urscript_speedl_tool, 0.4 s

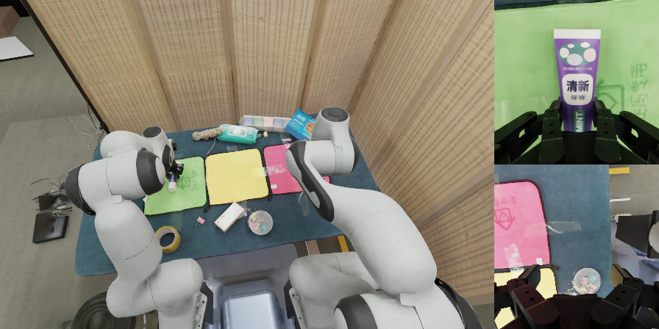R 214 846 485, -1 100 -1, 6 -1 -100, 85. L -374 1108 652, 0 100 -1, 100 0 8, 32. Camera 1153, -2 84 54, 100 2 0

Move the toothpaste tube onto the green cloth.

speedl(in_tool([0.000, 0.000, 0.000, 0.00, 0.00, 0.00]), a=5) # right
rq_move(0) # right
speedl(in_tool([-0.001, -0.008, 0.027, 0.00, 0.00, 0.00]), a=5) # left
rq_move(255) # left
